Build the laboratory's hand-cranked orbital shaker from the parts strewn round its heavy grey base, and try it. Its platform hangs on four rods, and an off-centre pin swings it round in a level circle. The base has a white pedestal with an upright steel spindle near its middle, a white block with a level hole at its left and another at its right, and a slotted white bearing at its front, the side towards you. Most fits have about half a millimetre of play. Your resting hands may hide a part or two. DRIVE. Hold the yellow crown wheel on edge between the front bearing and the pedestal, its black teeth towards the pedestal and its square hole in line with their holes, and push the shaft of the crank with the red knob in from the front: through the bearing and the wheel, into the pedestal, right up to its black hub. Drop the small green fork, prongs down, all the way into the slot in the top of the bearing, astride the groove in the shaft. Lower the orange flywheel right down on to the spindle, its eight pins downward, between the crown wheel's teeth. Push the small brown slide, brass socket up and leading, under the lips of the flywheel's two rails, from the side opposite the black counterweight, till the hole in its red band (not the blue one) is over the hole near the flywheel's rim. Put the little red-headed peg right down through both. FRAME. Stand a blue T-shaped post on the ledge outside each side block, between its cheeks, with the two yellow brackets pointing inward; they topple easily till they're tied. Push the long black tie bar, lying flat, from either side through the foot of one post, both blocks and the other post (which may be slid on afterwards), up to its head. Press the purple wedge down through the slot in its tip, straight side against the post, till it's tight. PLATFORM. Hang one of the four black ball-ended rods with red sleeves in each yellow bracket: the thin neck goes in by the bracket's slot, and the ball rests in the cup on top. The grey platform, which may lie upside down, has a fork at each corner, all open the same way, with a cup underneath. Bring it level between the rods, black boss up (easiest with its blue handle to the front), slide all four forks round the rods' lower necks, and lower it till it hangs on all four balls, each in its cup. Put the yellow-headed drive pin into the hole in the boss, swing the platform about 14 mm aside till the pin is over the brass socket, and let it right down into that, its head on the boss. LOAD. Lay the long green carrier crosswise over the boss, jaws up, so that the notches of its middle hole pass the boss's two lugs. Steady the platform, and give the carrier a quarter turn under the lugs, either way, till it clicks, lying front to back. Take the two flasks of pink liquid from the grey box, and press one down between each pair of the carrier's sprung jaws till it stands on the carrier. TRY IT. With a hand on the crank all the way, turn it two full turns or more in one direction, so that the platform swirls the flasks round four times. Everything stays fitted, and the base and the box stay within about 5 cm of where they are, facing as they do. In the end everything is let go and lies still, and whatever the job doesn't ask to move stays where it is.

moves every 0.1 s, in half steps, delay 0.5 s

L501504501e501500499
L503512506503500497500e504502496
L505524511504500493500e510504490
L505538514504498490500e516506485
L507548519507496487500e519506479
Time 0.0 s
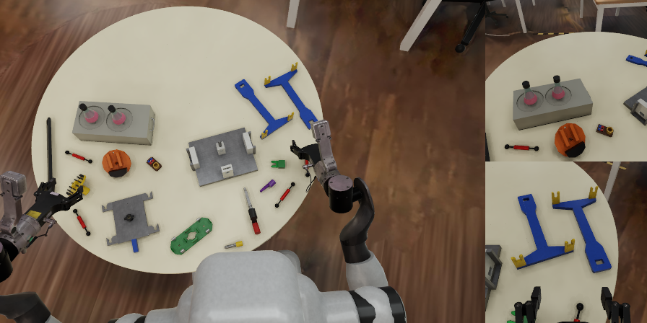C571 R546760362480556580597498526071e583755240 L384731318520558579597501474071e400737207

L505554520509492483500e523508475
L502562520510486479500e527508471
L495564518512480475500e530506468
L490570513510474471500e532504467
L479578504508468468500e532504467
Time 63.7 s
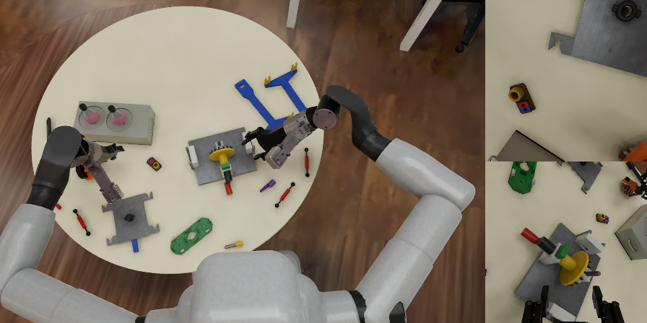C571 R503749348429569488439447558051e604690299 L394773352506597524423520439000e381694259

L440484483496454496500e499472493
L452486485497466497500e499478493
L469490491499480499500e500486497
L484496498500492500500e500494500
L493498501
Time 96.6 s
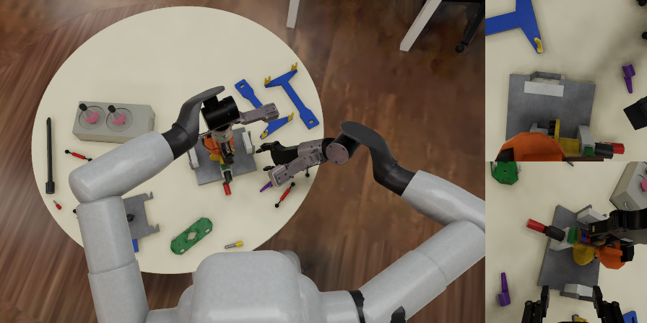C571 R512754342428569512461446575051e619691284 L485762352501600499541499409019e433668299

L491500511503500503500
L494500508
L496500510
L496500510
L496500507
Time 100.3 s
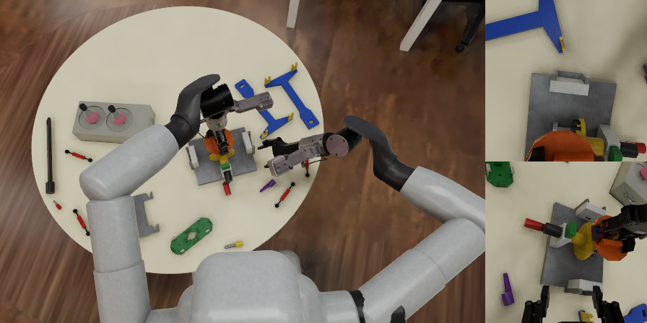C571 R513754347429570509469458585051e617691287 L481762360500600500541500409025e439667300

R508488534486514500500
R506488530489512500500
R508490528484514501500
R508488534486514500500
R504492521492508500500
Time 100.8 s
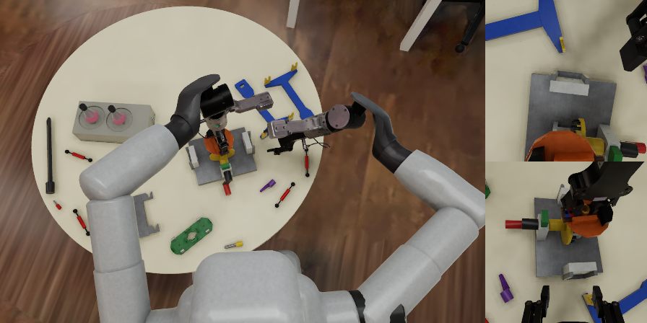C571 R517751358432573506487480597051e612690292 L481762360500600500541500409025e439667300

R502490517494506500500
R505492517492508500500
R504490518492508500500
R504492518493508501500
R504492518493508501500
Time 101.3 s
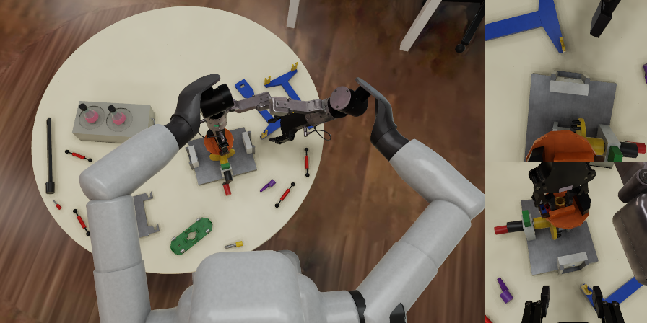C571 R519750364433574504496491599051e609690296 L481762360500600500541500409025e439667300

R505492517492508500500
R503492511494504500500
R501494507
R500496503
R500496503
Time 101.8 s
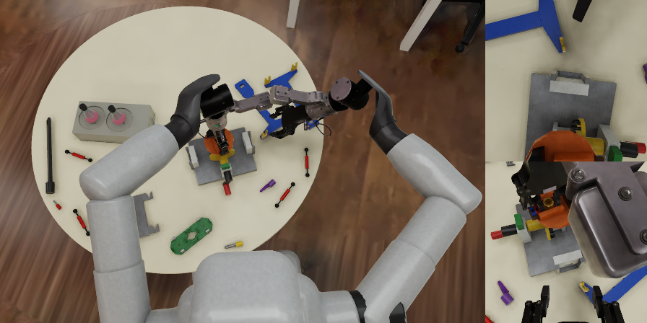C571 R520749368433574503502498600051e606689298 L481762360500600500541500409025e439667300

R500496503
R500496503
R499496501
R499496501
hold
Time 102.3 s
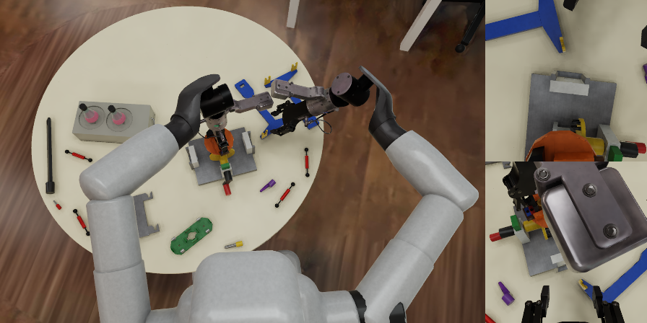C571 R520748369433574502505501600051e605689299 L481762360500600500541500409025e438666300

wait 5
L492492500
L483482497
L476476498
L476476498
L477476497
L480478500
L480478500
L477478497
L475476497
L476476498
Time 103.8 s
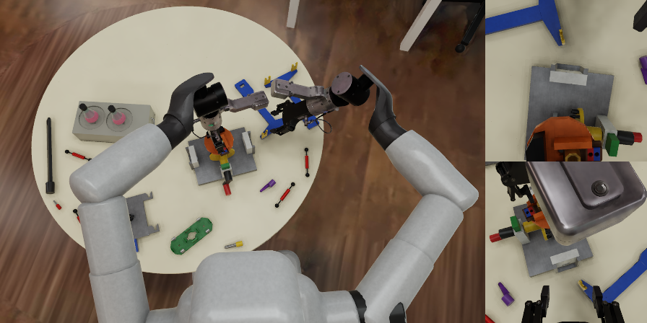C571 R520748369433574502505501600051e605689299 L477757358500600500541500409025e435663298

L476476498
L482480498
L479480498
L477478497
L476476498
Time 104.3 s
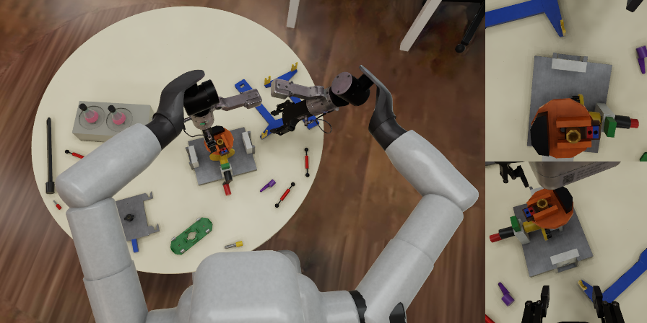C571 R520748369433574502505501600051e605689299 L472752357500600500541500409025e431659296

L477476497
L477476497
L479480498
L487488501e486500494
L494494503e490504498
